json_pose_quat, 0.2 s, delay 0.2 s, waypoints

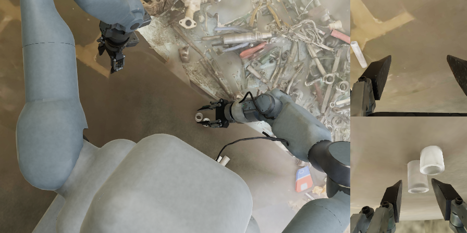R 310 67 32, -34 61 -72, -87 -50 0, 40. L 283 398 152, -31 17 -94, -46 -89 0, 69. Camera 55 8 1467, 15 9 -99, 52 -85 0
{"right": {"position": [0.310, 0.067, 0.032], "rotation": [0.190, -0.802, 0.465, 0.323], "gripper": 0.040}, "left": {"position": [0.283, 0.398, 0.152], "rotation": [0.045, -0.956, 0.234, 0.174], "gripper": 0.069}}

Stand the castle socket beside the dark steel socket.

{"right": {"position": [0.309, 0.063, 0.039], "rotation": [0.186, -0.804, 0.461, 0.325]}, "left": {"position": [0.284, 0.397, 0.152], "rotation": [0.040, -0.956, 0.233, 0.173], "gripper": 0.070}}
